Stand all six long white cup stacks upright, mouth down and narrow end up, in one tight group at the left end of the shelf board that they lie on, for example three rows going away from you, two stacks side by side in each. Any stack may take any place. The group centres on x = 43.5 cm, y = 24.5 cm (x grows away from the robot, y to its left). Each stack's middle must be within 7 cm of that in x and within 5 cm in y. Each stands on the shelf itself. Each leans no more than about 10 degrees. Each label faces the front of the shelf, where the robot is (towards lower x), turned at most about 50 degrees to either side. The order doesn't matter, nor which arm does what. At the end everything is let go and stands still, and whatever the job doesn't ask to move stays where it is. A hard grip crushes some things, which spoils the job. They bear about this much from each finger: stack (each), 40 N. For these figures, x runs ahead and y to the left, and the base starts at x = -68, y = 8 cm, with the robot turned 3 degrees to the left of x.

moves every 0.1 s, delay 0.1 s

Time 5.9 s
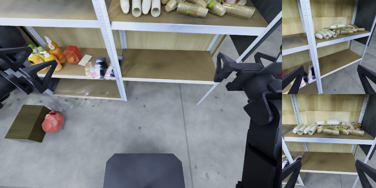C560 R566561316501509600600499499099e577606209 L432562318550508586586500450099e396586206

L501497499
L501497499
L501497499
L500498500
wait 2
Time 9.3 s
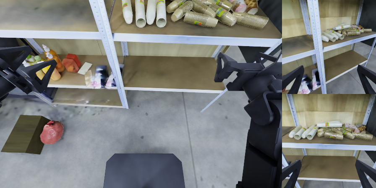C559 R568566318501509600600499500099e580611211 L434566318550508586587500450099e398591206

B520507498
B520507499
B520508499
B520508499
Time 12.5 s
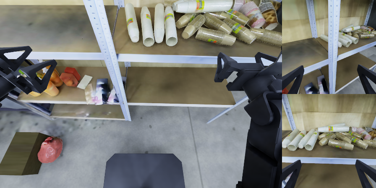C560 R566560319501509600600499499099e578605211 L432561318550508586587500450099e397585206

B520508499
B520508499
B520508499
B520508499
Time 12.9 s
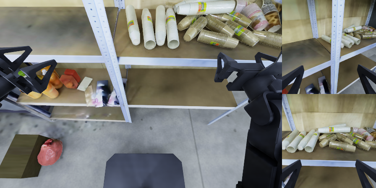C560 R565560317500509600600499500099e577605210 L431561317549508587587500450099e396585205

B520508498
B520508498
B520508499
B520508499
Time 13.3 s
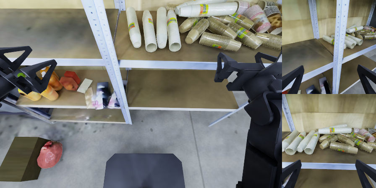C560 R565563314501509600600499499099e577608206 L431563315550508586586500450099e395587203

B519507499
B519507499
B519507499
B520508498
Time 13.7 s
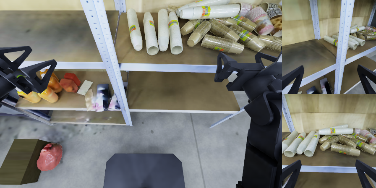C561 R563558314502509600600499498099e574603206 L429558315551508586586500449099e393583204

B520508498
B520508499
B520508499
B520508499
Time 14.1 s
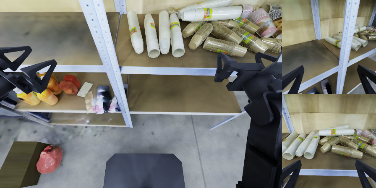C560 R567559319501509600600499499099e578604211 L433559319550508586586500450099e397584207

B520508498
B520508498
B520508498
B520508499
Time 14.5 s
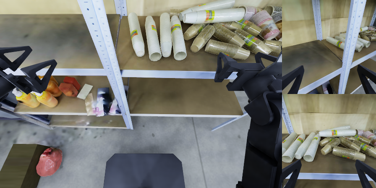C561 R565562316500509600600499500099e577606209 L431562316549508587587500451099e396586203

B520508499
B519508499
B519508499
B519507499
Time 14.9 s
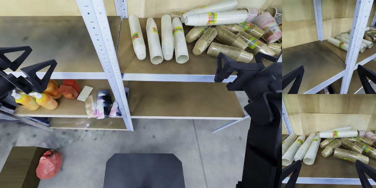C559 R566563314501509600600499500099e578608207 L432563314550508586587500450099e396587202

B520507498
B520507498
B520508499
B520508499
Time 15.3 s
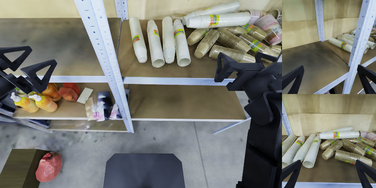C560 R567562321500509600600499500099e580606213 L433562320549508587587500451099e399586207

B520508499
B520508499
B520508498
B520508498
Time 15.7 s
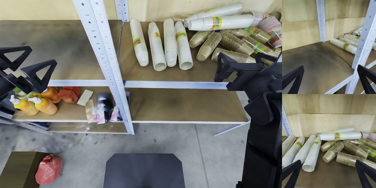C560 R565556321500509600600499500099e577601213 L431556320549508587587500451099e396580207

B520508499
B520508499
B519508499
B519508499
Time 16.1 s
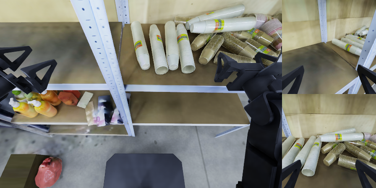C561 R568561320501509600600499499099e579606213 L434561320550508586587500450099e398586208

B519508498
B520507498
B520507499
B520507499
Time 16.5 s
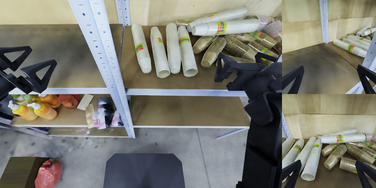C561 R568560318500509600600499500099e580605211 L434560318549508587587500450099e399585206

B520508499
B515506499
B510505499
B506503499
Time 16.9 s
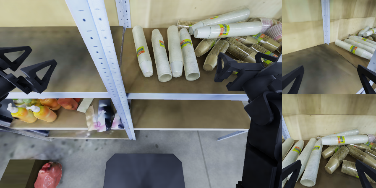C561 R563565314501509600600499499099e574609206 L429565315550508586586500450099e393589202

hold
hold
hold
hold
L505500503500501501468
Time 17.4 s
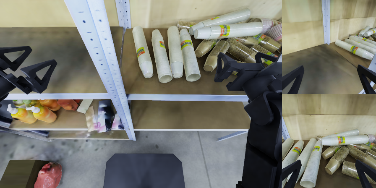C560 R567560317501509600600499499099e578605209 L433560317550508586587500450099e397585206

L509501506500502502468
L522505518503508508481
L534509529505513514500
L534512536506516517500
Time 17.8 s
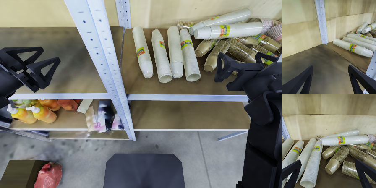C560 R567560317501509600600499499099e578605209 L439562320555510583582510444066e396585211

L531514536506518520500
L527516535505518522500
L526513535506518522500
L527512532505519521500
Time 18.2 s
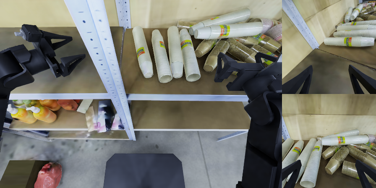C560 R567560317501509600600499499099e578605209 L454567334572524566553542427067e392580238

L528511530504520521500
L527510528504519521500
L528508527504519521500
L532507523503520520500
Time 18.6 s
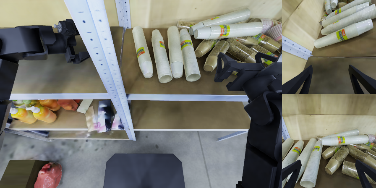C560 R567560317501509600600499499099e578605209 L464572344576545547513560421067e393571261

L536505521503521519500
L534504518503521519500
L534503515502521519500e514448554
L533502513503522520500e514439551
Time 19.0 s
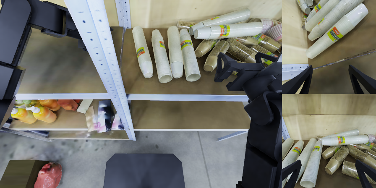C560 R567560317501509600600499499099e578605209 L477574351572564527473562426067e399557282

L527504513503522522500
L528503510502521519500
L530505508503522519500
L528505506503524519500
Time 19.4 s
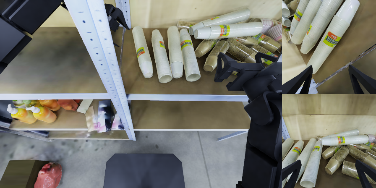C560 R567560317501509600600499499099e578605209 L487576354558581510436553444067e408534299

L524504508504523520500
L522505507504522520500
L522507505503522519500
L517511504503518515500
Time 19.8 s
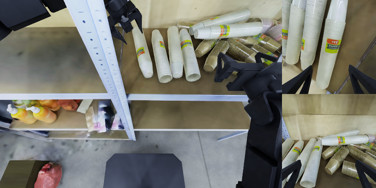C560 R567560317501509600600499499099e578605209 L495577356540592500413538469067e421518309

L513513505503513512500
L506511503501507508500
L503507503501503504500
L502500503
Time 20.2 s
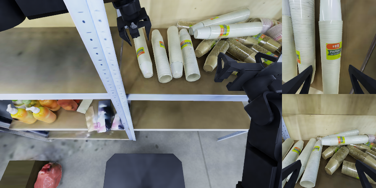C560 R567560317501509600600499499099e578605209 L499582356527596496405526485067e433512312

L501499503
L501499502
L501499502
L501498502
L501498502
L501498501
L502498501
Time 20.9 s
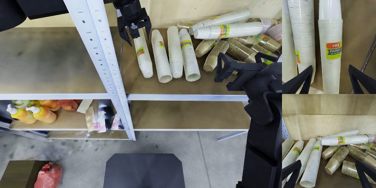C560 R567560317501509600600499499099e578605209 L499582357526596497405526485067e433512313

L502498500
hold
hold
hold
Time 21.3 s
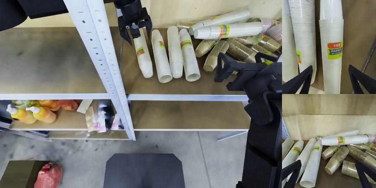C560 R567560317501509600600499499099e578605209 L500582357526596497404526486067e434512313

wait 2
L500502500
L500504500499500501500
L501514499
L503522499
L505529497
L506535495497499501500
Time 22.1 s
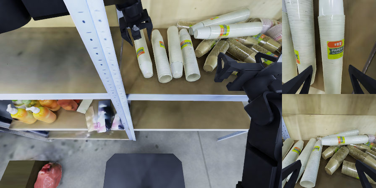C560 R567560317501509600600499499099e578605209 L501586358526597498404525486067e436514313

L505529496
L505521498
L501513499
L500509498
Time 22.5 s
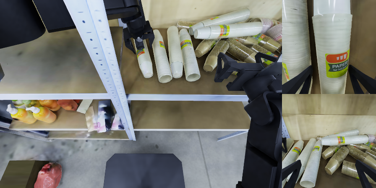C560 R567560317501509600600499499099e578605209 L502594358525597497404524485067e438519314

L500507497
L501505497
L501505497
L501505497
L500505497
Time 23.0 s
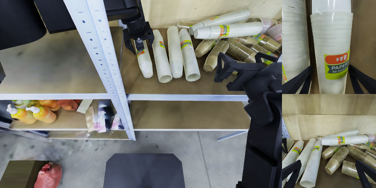C560 R567560317501509600600499499099e578605209 L502595358525597497404524485067e439519314

L500504498
hold
hold
hold
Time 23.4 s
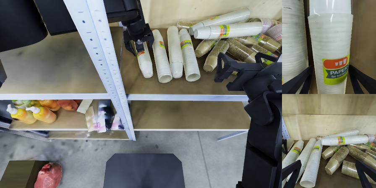C560 R567560317501509600600499499099e578605209 L502596357525597496404524485067e439520314

hold
L500499500500500500492
L500499499500500500492
L500499500500500500485
L500499499500500500485
L500499499500500500485
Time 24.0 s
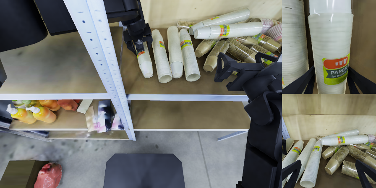C560 R567560317501509600600499499099e578605209 L502596357525597496404524485049e439520314

L500499499500500499490
L501499499500500499493
L500499500500500500494
L499500500500500500494
L499494500500500500504
L499488500
L499471501497496492500
L497455502495492485500
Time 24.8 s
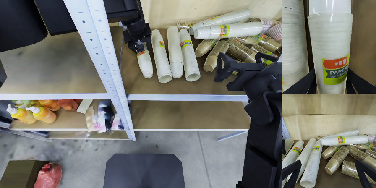C560 R567560317501509600600499499099e578605209 L503595356526596495404525484045e437520314

L490451509495487478500
L488457511495485475500
L489469509493484474500
L491479504491484474500
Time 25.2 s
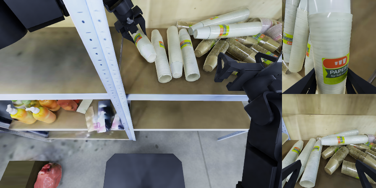C560 R567560317501509600600499499099e578605209 L500579358558581493423551461045e423523309

L491479505491484475500
L489474508491483475500
L488473510491482475500
L488475510490482476500
